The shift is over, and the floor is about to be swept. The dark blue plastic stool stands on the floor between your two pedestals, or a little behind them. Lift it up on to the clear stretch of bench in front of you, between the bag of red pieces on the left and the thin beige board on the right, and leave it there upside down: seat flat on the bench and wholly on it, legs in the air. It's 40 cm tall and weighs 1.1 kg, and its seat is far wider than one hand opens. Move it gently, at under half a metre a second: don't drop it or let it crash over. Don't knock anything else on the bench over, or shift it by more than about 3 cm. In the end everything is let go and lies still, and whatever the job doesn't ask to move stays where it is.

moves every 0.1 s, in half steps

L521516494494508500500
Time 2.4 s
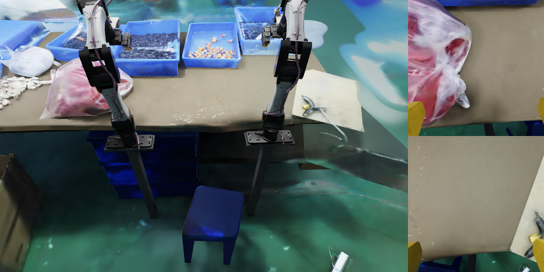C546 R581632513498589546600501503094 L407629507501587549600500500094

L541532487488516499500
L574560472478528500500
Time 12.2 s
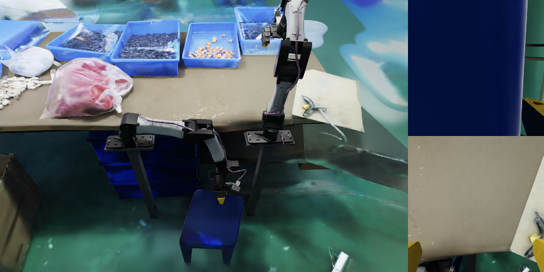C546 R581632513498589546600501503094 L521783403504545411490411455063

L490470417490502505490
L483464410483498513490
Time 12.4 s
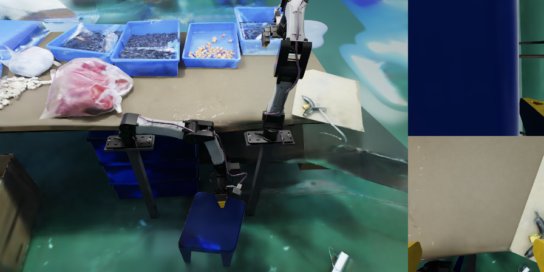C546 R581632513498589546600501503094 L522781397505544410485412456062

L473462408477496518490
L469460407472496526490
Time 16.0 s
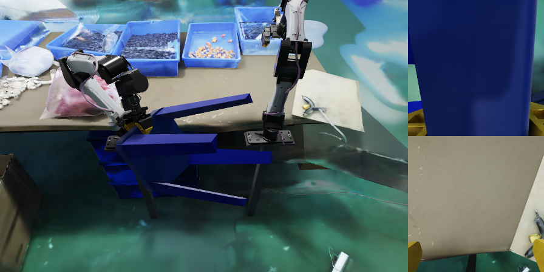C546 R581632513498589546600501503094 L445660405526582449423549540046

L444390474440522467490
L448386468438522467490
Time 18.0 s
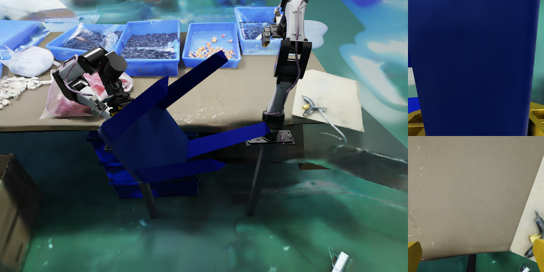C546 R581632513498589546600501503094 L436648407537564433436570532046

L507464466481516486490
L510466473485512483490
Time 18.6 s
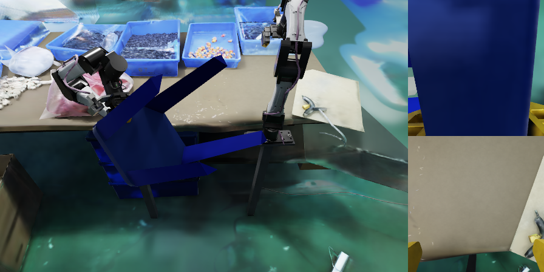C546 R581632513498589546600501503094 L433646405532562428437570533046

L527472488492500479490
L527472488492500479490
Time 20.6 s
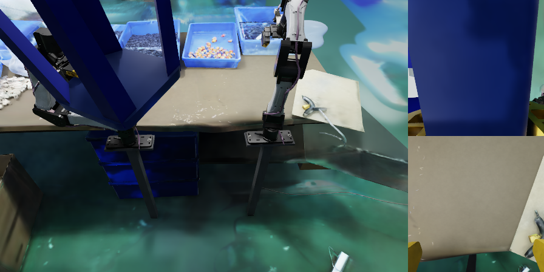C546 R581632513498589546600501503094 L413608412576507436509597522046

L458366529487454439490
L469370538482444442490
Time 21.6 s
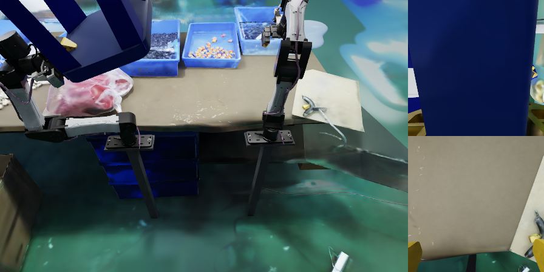C546 R581632513498589546600501503094 L414590424597477499523595520046

R473494518513490507500 L564420629461416459490
R454488531521484514500 L566426629465418455490
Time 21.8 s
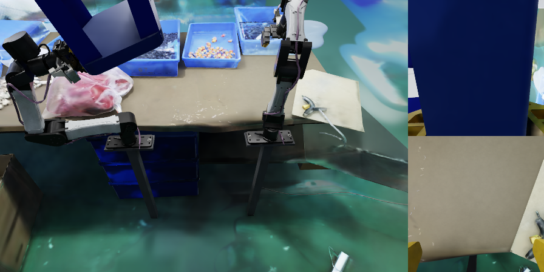C546 R580632514497588547600502504094 L422591431596479518519597516046

R423476542534472523500 L572432634473420454490
R398458550548464530500 L576434636484424451490
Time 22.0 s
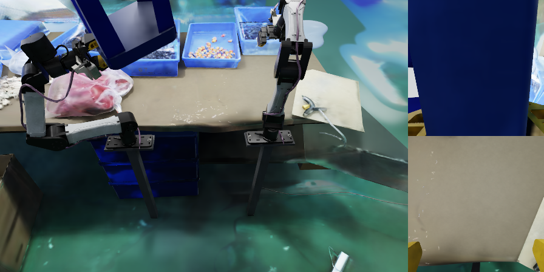C546 R574632516489585551599506511094 L431594440591482537514598512046

R372442546557454539500 L575434642498430452490
R356426543565446543500 L577432644508434450490
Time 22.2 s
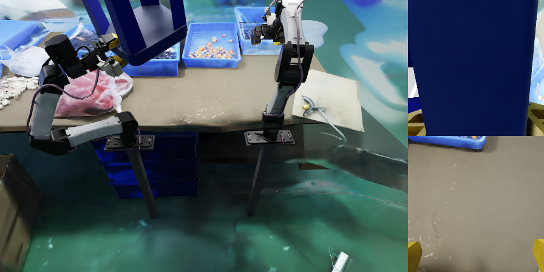C546 R565631518476578558597512523094 L441599451584486552510599509046

R344412526567438547500 L567430650522442454490
R337402511568432549500 L553430648531450456490
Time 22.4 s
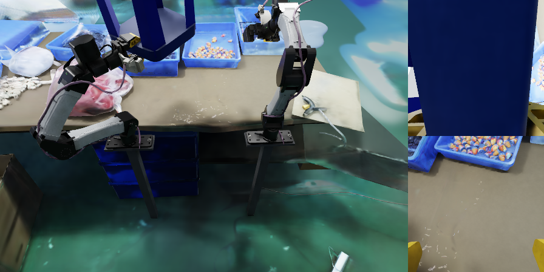C546 R557628520464569563592517535094 L448603462577490563507599507046

R341396484568426551500 L534430637543462461490
R346392462566424551500 L525424624555472466490
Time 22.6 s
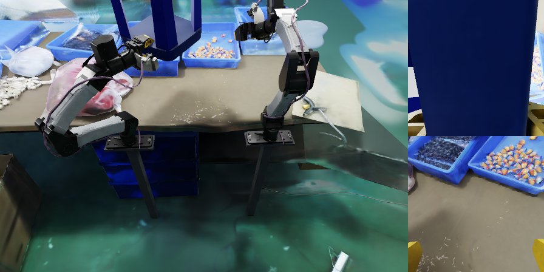C546 R542623519441552562579521557094 L456613478571497570501600502046

R361394435565422547500 L511422621563478469490
R372396416563420545500 L507426623570482473490
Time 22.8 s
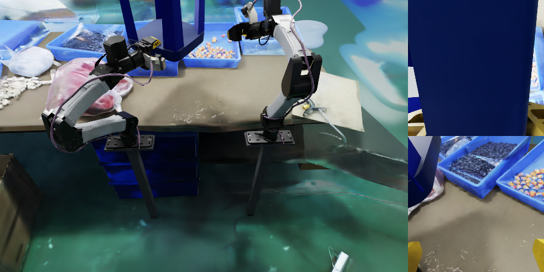C546 R531618514425537556565521573094 L459620488569501573499600500046

R393406402557424541500 L509436617572492477490
R410414393553426536500 L515448618574502482490
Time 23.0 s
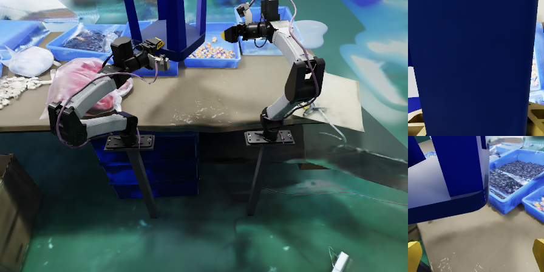C546 R523613507413523544548517586094 L461623495568500573498600501046

R432428392548434530500 L530472611571516485490
R446438396544440525500 L542500606565528489490
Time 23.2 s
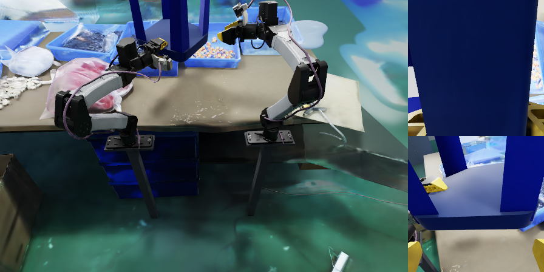C546 R517609500406513531533511594094 L464628502570499571498600504046

R465452413537452521500 L550518584557540488490
R477462430529462516500 L558528561549550490490
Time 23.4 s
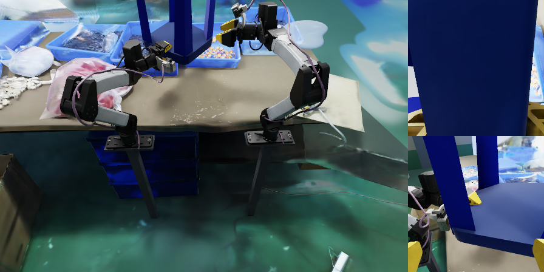C546 R514607493402507521521505598094 L467636509575500566496600503046

R488472453521474512500 L556516530545552487490
R492480467515482509500 L552494506543552485490
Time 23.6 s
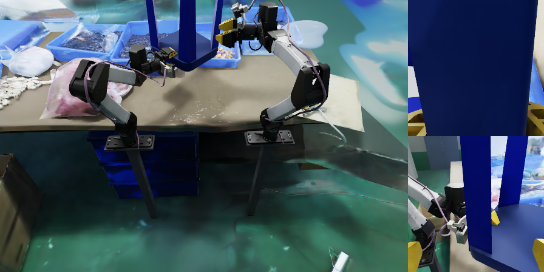C546 R513605491401504516516501599094 L472647513582505557495600499046

R496484478510490507500 L537454485546542481490
R497488484508494505500 L522412474550530478490
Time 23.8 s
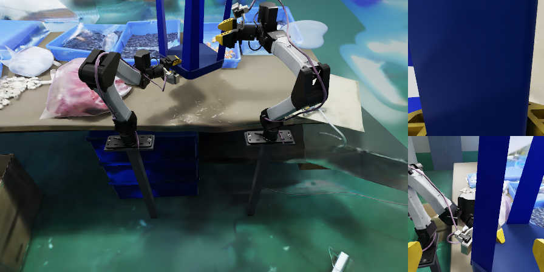C546 R513605490401502514514500599094 L476656513589508545495600493046

R499488486506496502500 L506374476558514474490
R499490488506496502500 L497362490562502475490
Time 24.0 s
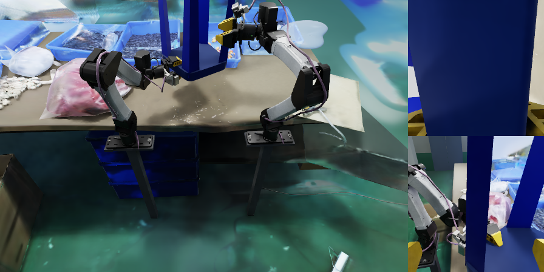C546 R513605490401502514514500599094 L477653510592504539497600497046

R499492490504496502500 L492374499558494476490
R499492490 L487394507546490479490
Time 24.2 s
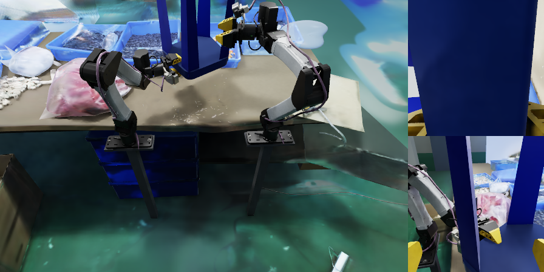C546 R513604489401501513513498599094 L478650509593499536500600505046

R500496494 L485410511536486481490
L485420515529484482490
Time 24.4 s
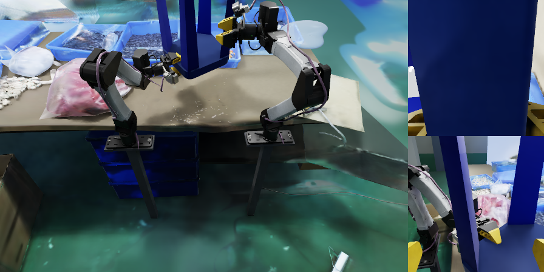C546 R513603488401501512512497599094 L478648508594497535501600507046

L485424517527484484490
L485428517527484486490
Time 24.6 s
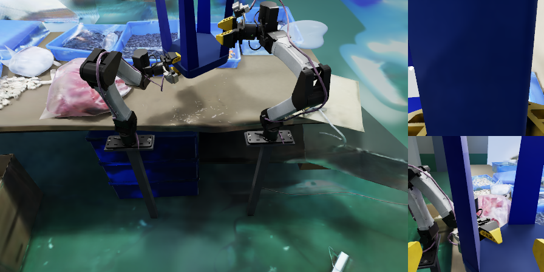C546 R513603488401501512512497599094 L477648509593496536501600507046

R500502502 L487430515527484486490
L489432509529488486490
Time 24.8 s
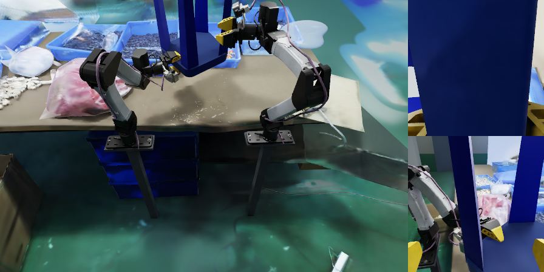C546 R513603488401501512512498599094 L477647510592495540502600507046

L494434504529492488490
L496442498529498490490
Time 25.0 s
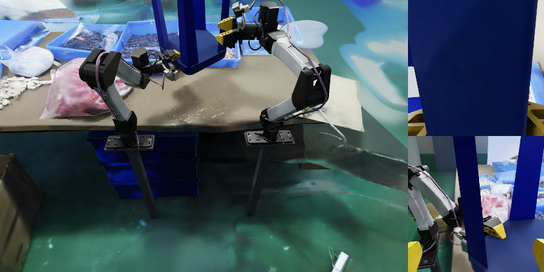C546 R513603488401501512512498599094 L476645512590494543503600508046

L499448492527500492490
L501454488527502494490
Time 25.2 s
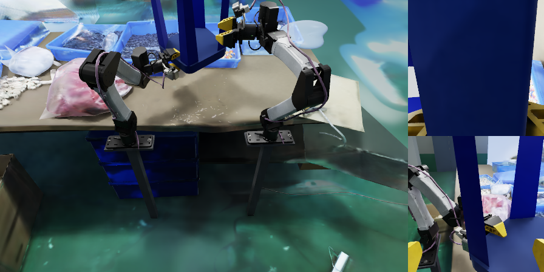C546 R513603488401501512512498599094 L476644512590493543503600509046

L501458488525504494490
L501462488523502494490
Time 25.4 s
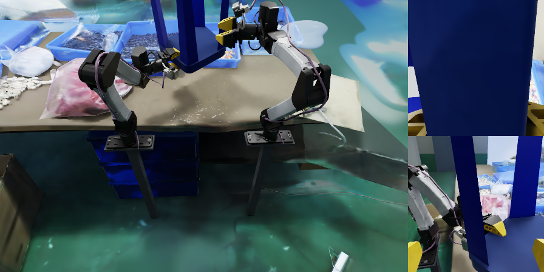C546 R513603488401501512512498599094 L476644512590493543504599509046

L501464490523502494490
L501466490523502494490
L501466490523502494490
R476496496504498498500 L501464490523502494490
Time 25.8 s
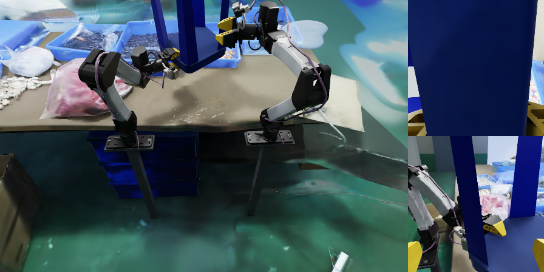C546 R513603488401501511511498599094 L476644512590493542504599510046

R452490492508498497500 L499464492523502494490
R418486492512498497500 L499464492523500494490
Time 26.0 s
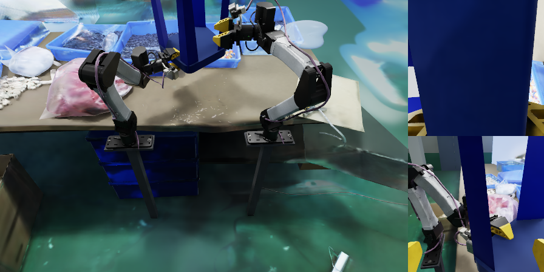C546 R508604485400502507507497600094 L476644512591493542503599510046

R402476498516502497500 L498464494523500494490
R397480514516508499495 L498464494523500494490
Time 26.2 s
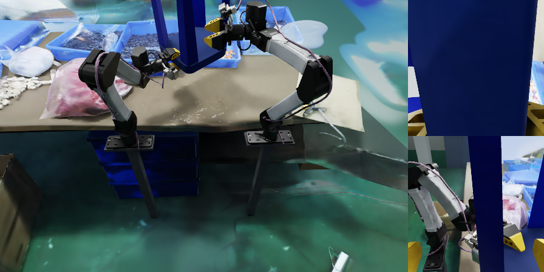C546 R499604483400504503503496600093 L476644512591493542503599510046

R398482526514514501495 L496464496521500494490
R411480531514516503492 L496464494521500494490
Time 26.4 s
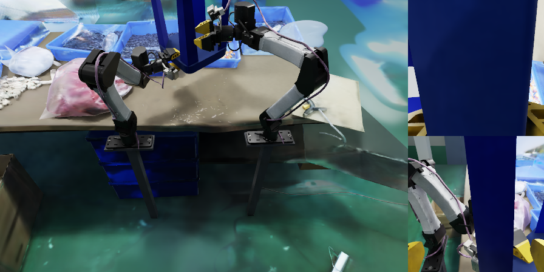C546 R490606484400507503503497600089 L476644511591493542503599510046

R421470530515516507495 L498464494521500494490
R442464528515514509487 L498464494521500492490
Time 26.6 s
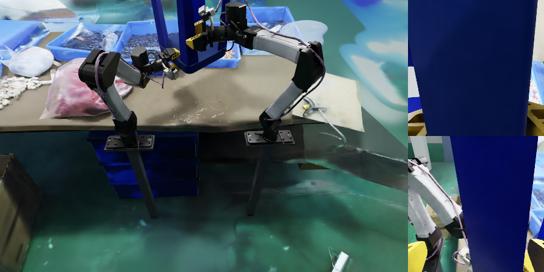C546 R483607485400508505505496600083 L476644511591493542503599510046

R456464521515510509489 L498464494521500492490
R477464516513508509460 L496464494521500492490
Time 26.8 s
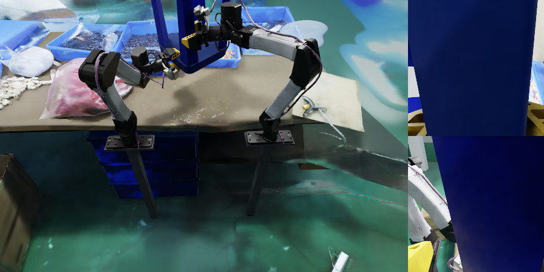C546 R480607486401508507506495600067 L476644511591493542503599510046

R489464511513506509460 L496464494521500492490
R495466508511504509460 L496464494521500492490
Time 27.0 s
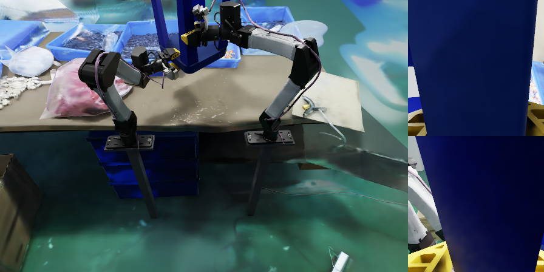C546 R479606488401508509509494599038 L476644511591493541503599510046

R496468504511502509461 L498464494521500494490
R498468502507500509464 L498464496521498494490
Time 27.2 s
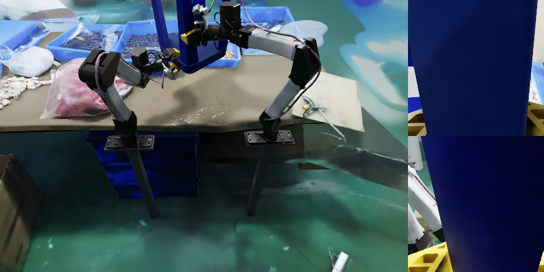C546 R479606488401507510509492599036 L476644511591493541504599510046

R498470500507500509464 L498464494523498494490
R498470500505500508464 L496464496523498494490
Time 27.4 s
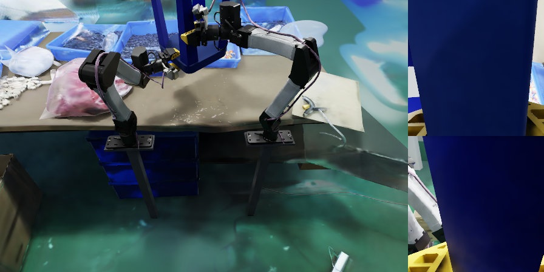C546 R479606488401507510509492599036 L476644511591493541504600509046

R498472498505500508490 L496464496523498494490
R498472498505500508490 L496464496523498494490
